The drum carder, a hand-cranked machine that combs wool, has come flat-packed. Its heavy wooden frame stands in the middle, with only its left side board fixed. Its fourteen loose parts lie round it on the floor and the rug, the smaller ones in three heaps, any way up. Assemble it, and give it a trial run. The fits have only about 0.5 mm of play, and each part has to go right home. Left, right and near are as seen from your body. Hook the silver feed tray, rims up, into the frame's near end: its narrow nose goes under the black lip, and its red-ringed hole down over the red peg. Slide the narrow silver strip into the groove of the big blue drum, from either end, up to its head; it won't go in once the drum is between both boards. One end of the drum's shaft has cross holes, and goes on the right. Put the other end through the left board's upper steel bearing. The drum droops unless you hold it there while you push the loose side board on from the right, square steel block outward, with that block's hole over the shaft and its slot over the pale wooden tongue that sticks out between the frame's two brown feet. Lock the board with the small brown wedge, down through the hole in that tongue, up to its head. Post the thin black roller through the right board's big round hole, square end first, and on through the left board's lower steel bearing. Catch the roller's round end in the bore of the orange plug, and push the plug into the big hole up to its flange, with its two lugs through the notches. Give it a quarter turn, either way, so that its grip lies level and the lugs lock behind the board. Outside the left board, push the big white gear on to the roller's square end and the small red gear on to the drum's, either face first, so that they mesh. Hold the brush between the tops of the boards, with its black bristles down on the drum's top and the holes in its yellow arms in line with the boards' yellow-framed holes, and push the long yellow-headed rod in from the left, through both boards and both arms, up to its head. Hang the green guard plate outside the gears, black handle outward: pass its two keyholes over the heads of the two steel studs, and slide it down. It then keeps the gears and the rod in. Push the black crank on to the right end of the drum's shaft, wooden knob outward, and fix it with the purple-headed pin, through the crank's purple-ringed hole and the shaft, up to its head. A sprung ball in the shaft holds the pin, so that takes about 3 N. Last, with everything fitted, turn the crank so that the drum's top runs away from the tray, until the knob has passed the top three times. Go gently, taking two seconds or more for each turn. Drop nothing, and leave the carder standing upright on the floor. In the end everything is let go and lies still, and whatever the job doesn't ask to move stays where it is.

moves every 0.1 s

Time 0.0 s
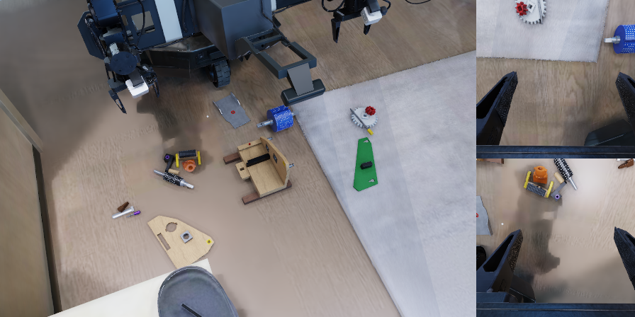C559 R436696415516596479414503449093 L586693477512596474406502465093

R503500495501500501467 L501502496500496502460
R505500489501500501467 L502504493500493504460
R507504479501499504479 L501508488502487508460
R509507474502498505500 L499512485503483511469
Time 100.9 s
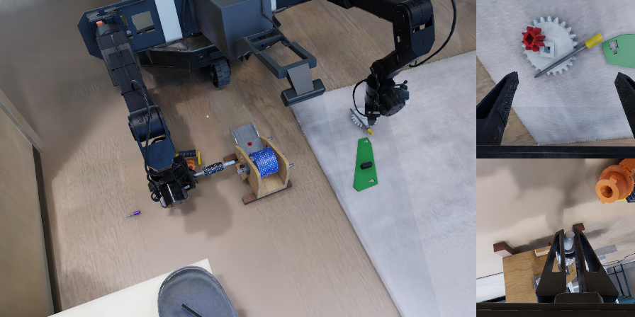C559 R466761396535585540463473589010 L615750453526595520486524404091

R502497502
R501498499
R501498499
R500498499
R500498499
hold
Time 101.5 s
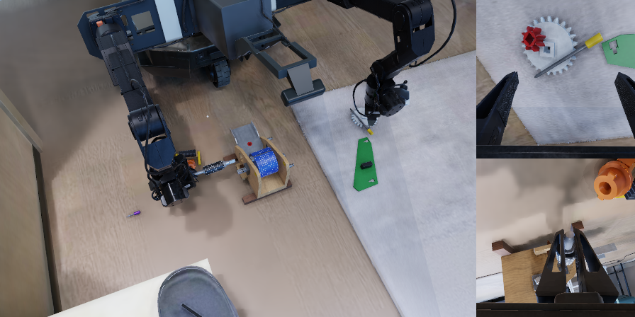C559 R466761397535585540464473589010 L615750453526595520486524404091

hold
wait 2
R506501504500500498491
R512502507
R517501510
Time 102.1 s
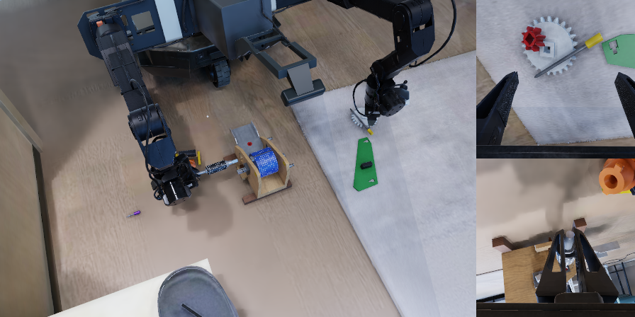C559 R469761397536585539464475590010 L615750453526595520486524404091

R519501511
R520501511
R521501510501500498491
R518501508
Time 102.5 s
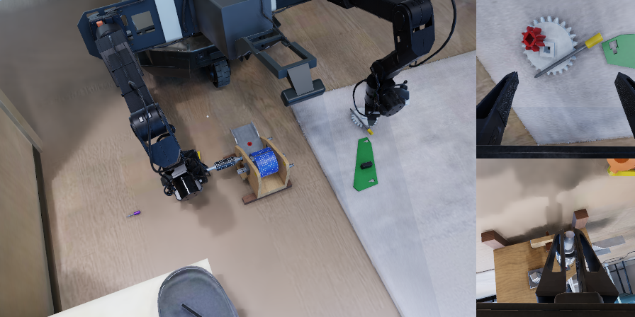C559 R476760401537584539464474590010 L615750453526595520486524404091

R515501507
R509501504
R505501502
R501502500
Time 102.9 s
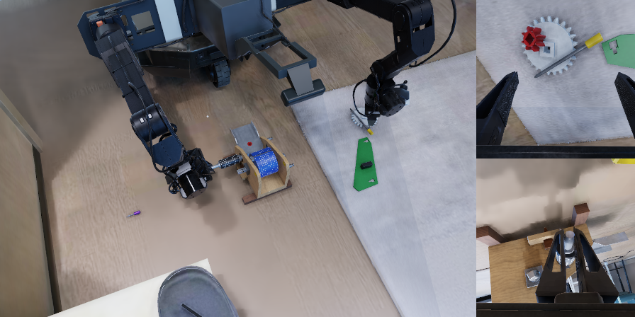C559 R479760402538584540463474589010 L615750453526595520486524404091

R501502500
hold
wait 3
R501500501
R502500501
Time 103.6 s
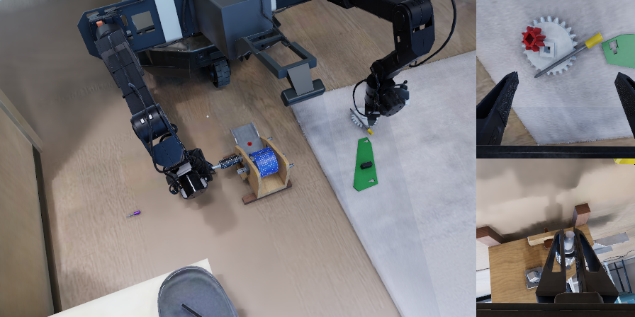C559 R479761402538584540463474589010 L615750453526595520486524404091

R503500502
R503499502
R504499502
R504499502
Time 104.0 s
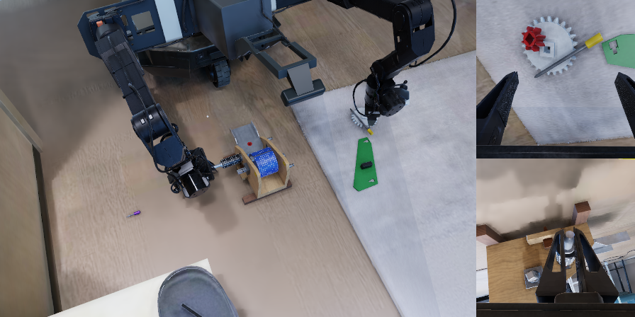C559 R480761403538584540463474589010 L615750453526595520486524404091

R502500501
R502500501
R502501501
R503500501
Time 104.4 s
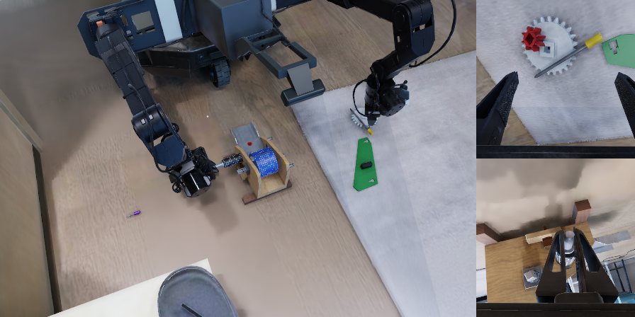C559 R481761403538584540463474589010 L615750453526595520486524404091

R503501501
R504500501
R504501501
R502500501
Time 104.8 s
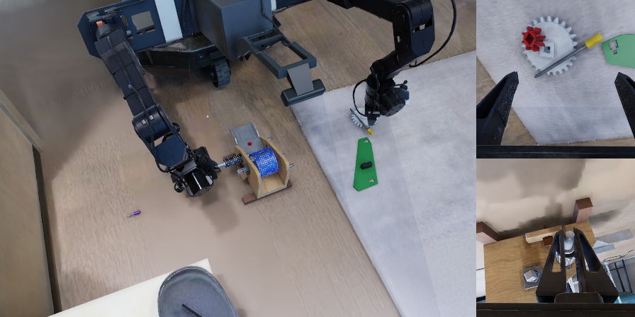C559 R483761403538584540463474589010 L615750453526595520486524404091

hold
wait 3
R505500502
R511500504
R515500507
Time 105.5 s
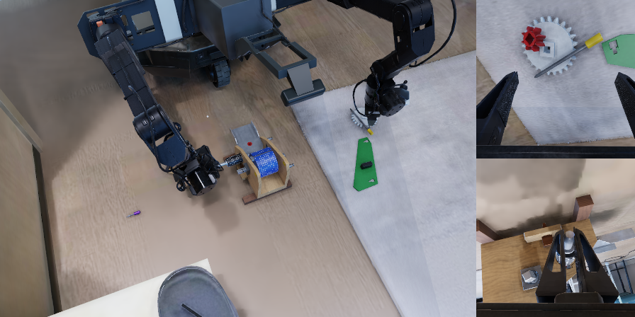C559 R485761405537584540464474589010 L615750453526595520486524404091

R516500507
R515500506
R514500505
R509500503
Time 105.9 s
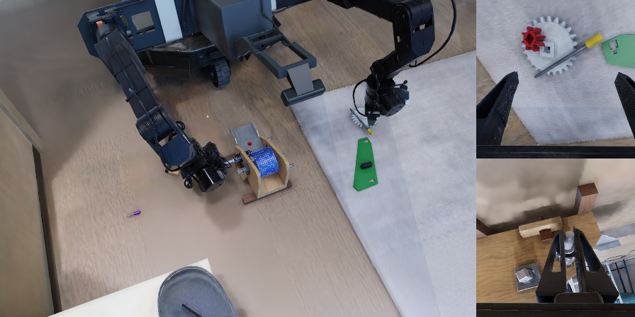C559 R490761407537584540463474589009 L615750453526595520486524404091

R504500501
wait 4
R501500501
R502500501500499501491
R503500502
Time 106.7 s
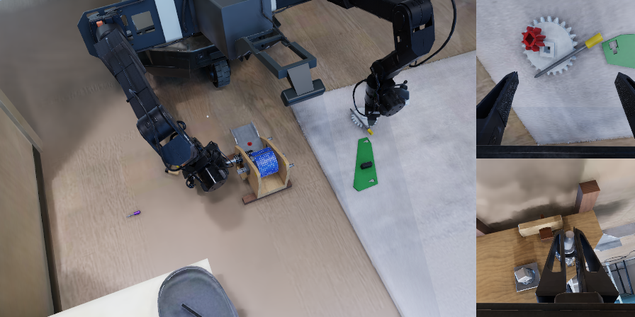C559 R491761407537584539463474589009 L615750453526595520486524404091

R504499502
R504499502
R503499502
R503500502
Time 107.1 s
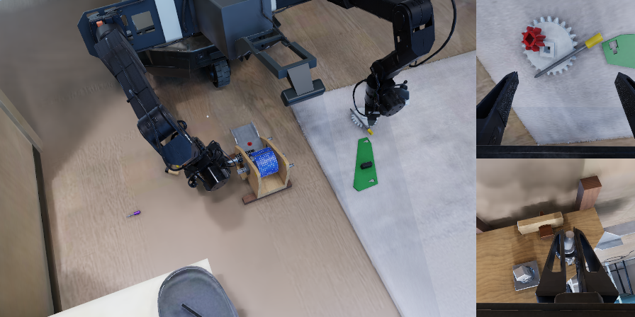C559 R492761407537584540463474589009 L615750453526595520486524404091

R503500502
R503500502
R503500502
R503500502
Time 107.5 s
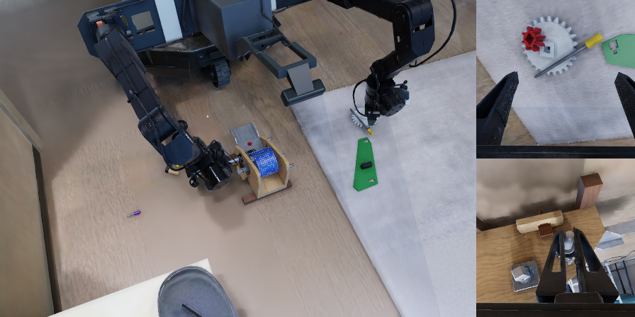C559 R493761408537584540463474589009 L615750453526595520486524404091

R503500502
R503500502
R503500502
R504501502
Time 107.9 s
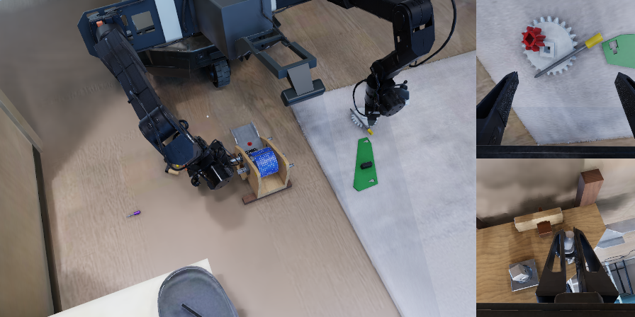C559 R495761408537584540463474589009 L615750453526595520486524404091

R503501502
R503500502
R502500501
R503500501
